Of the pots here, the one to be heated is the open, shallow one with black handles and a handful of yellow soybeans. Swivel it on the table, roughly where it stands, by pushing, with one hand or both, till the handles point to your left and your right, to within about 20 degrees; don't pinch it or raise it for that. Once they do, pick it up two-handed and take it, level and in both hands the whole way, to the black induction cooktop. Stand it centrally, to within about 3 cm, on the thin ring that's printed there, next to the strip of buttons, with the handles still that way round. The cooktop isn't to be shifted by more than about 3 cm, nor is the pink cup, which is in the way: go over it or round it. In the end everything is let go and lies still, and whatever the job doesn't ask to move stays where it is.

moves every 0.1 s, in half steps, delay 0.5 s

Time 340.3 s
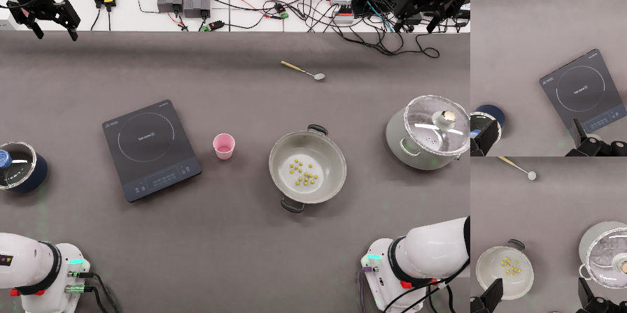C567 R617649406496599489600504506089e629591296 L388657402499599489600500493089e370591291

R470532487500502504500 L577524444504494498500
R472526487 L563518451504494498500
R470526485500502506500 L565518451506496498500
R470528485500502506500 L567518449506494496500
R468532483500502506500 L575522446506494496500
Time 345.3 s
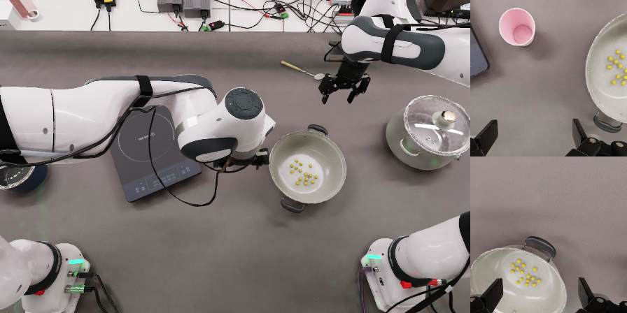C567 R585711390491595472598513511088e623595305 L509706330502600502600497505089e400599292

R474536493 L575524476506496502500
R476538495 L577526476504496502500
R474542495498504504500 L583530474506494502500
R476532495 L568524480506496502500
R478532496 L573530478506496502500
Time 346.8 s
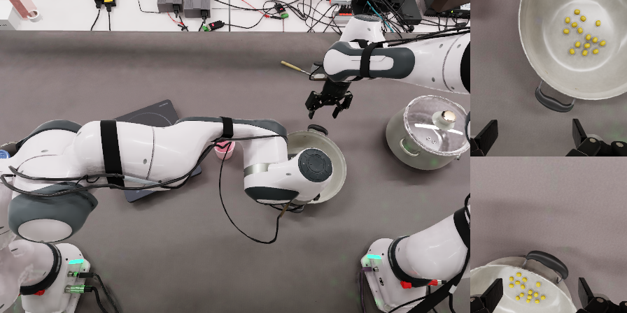C567 R579730388490594468598515512088e621601314 L545724310504600505600496508089e427622295

R484506500 L524506503506496500500
R484506500 L522506504506496500500
R484508500 L520510502506496500500
R486508500 L520512502506496502500
R486508500 L522512500506496502500
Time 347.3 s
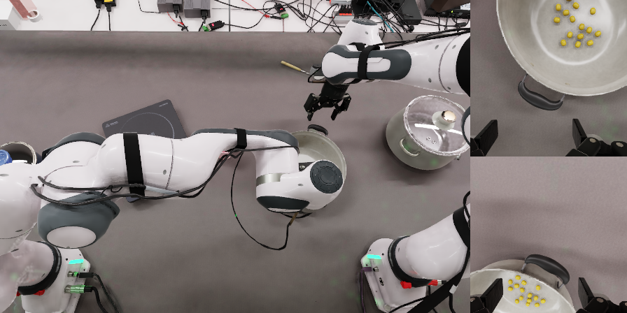C567 R579733387490594468598515512088e620601316 L551730307503600505600497509089e433630293

R486508500 L520508502506496502500
R486506500 L516504502506496500500
R486504500 L512500506506498500500
R486502500 L510496508506498500500
R486500500 L510494508506498500500
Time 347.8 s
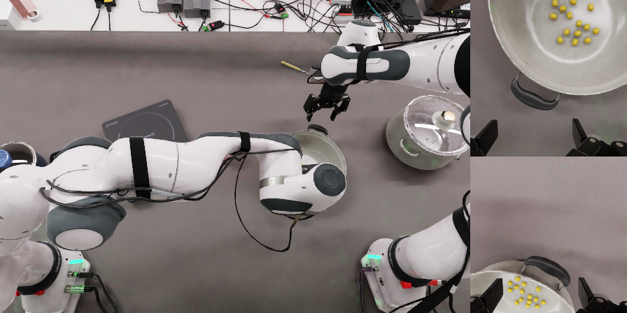C567 R579734387489594468598515512088e620602316 L553733306503600505600496509089e435633293

R488500498 L510494508506498500500
R492500498 L508494506506498500500
L508496506506498500500
L508496506506498500500
L508496506506498500500
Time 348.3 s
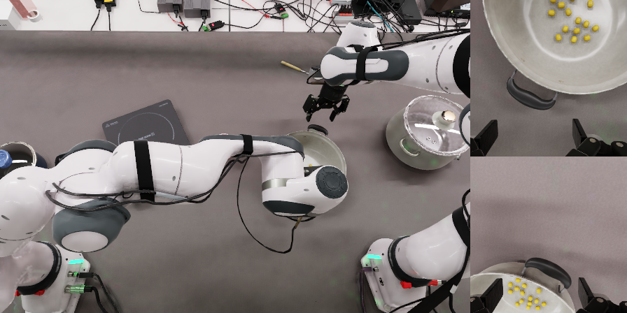C567 R578735387489594468598515511088e620602317 L554734306503600505599497509089e436635292

L508496506506498500500
L508496506506498500500
L508496504506498500500
L506498502
hold
hold
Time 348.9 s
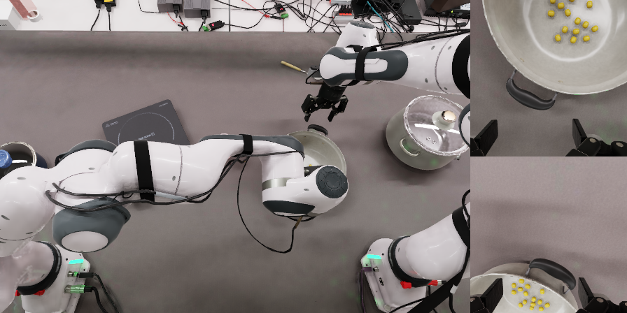C567 R577735387488594468598516510088e620602317 L554734306503600505599496509089e436635292

hold
hold
hold
hold
hold
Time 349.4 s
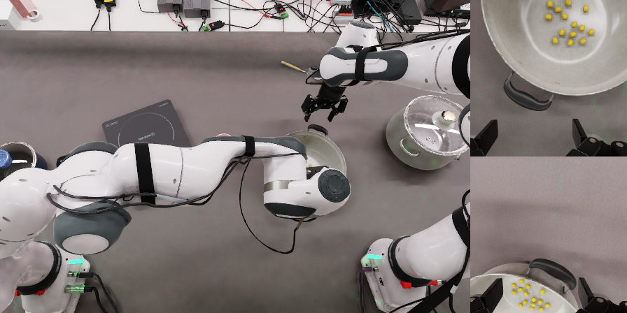C567 R577735387487594468598516510088e620602317 L556733306503600508599496510089e437635291

hold
R500518498 L498520500
R498540498 L496540500
R496568496 L492568502
R492590496 L492588502
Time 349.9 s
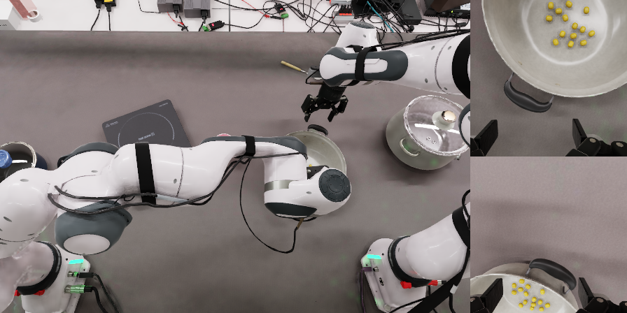C567 R577735387487594468598516510088e620602317 L556734307503600508599496510089e437636291

R500596492 L484592506
R506594488 L476588509
R528564481498506500500 L458556519498510498500
R549536475498512500500 L441526527498516498500
R559510473498522498500 L433500531496528498500
R565496473498528498500 L425486530494536500500
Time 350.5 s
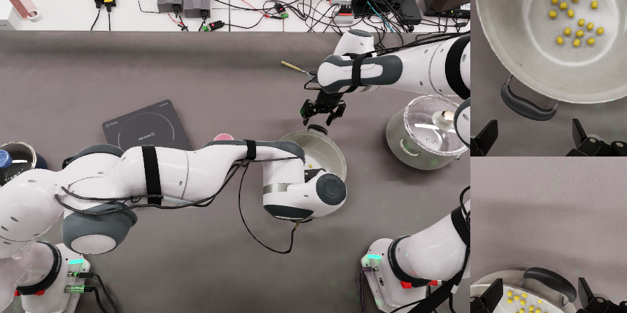C567 R577742386487594469598516509088e619604319 L554742307502600508599498510089e438639292

R565488469498534496500 L419478530494542500500
R565484463498538496500 L417476528494544500500
R561484455498540496500 L417480528494546500500
R561484449498540496500 L417484530494548502500
R555484447498538494500 L423486530494546502500
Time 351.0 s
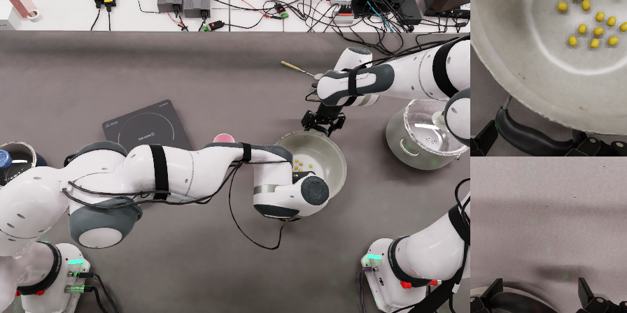C567 R581754382485594469599516501088e620607323 L550754311502600508600497504089e437641295

R551484447496536496500 L429486530494544500500
R549484445496538496500 L433486535494546500500
R547484441496540496500 L433486539496548500500
R545486441496540496500 L437486541496548500500
R541484441498538496500 L441486539496546500500
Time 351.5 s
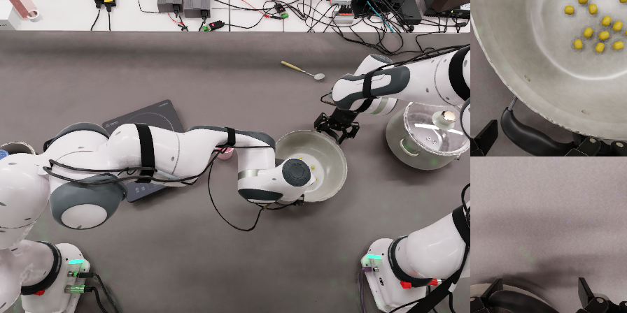C567 R591754377480594471596514476089e623603318 L540753319502600505598499480089e431634302

R537484439498538498500 L445486541496546500500
R533484435496538498500 L449486543496546500500
R531484433496538498500 L453486545496546500500
R528484433496538498500 L455486547496546502500
R524482433496540498500 L459486549496548504500
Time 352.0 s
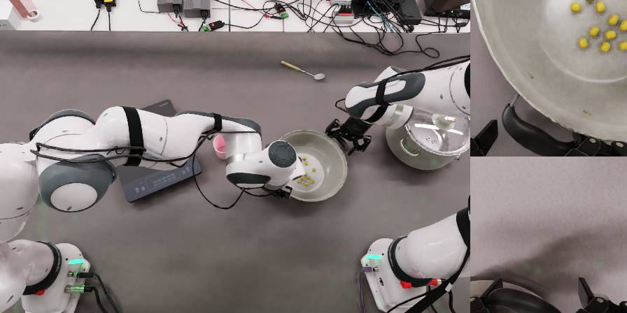C567 R599753368475593474587510452088e626599312 L531753328501600503589500455089e425631308

R520482430496540498500 L465488551496548504500
R517482438498536498500 L475490545496544502500
R515482446500530500500 L485492540496538502500
R521468472502514500500 L482482514496522500500
R526456495504500502500 L476470493494508500500
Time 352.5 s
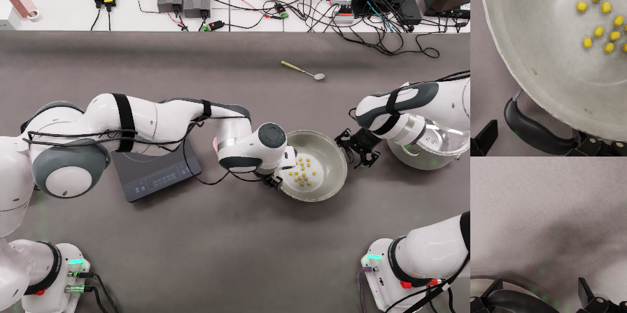C567 R603753357470593478573507432088e627595304 L525752339501600502575501434089e421631314

R528440513510484506500 L472452477494490498500
R530428519512470510500 L465434471496478498500
R526424515514458512500 L463422467496466500500
R520424514516452514500 L459416463496460500500
R512432512518448514500 L463424465496456500500
